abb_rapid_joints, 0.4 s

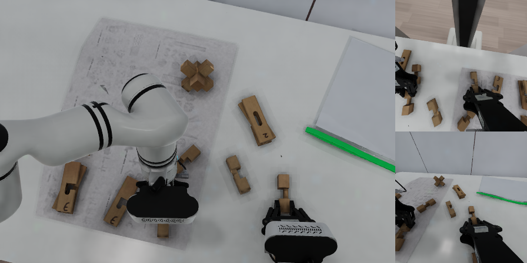R joints 6 105 -154 -93 -31 46 78, 332 -132 19, 68 16 -71, 23 -97 0, 19. L joints -69 -110 -39 -42 -80 74 305, 287 81 19, -20 -5 -98, -23 97 -1, 19. Camera 157 -17 949, 28 7 -96, 26 -97 0
T_ROB_R: MoveAbsJ [5.8,105.2,-153.6,-92.8,-30.6,45.8,77.7], vmax, fine, tool0;
T_ROB_R: g_MoveTo 19.0;
T_ROB_L: MoveAbsJ [-68.6,-110.5,-39.4,-41.8,-80.3,73.7,304.7], vmax, fine, tool0;
T_ROB_L: g_MoveTo 19.0;

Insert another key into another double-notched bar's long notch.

T_ROB_R: MoveAbsJ [12.3,100.5,-148.1,-112.0,-8.4,62.3,71.3], vmax, fine, tool0;
T_ROB_R: g_MoveTo 0.0;
T_ROB_L: MoveAbsJ [-68.6,-109.3,-39.6,-44.2,-80.4,74.6,303.3], vmax, fine, tool0;
T_ROB_L: g_MoveTo 0.0;
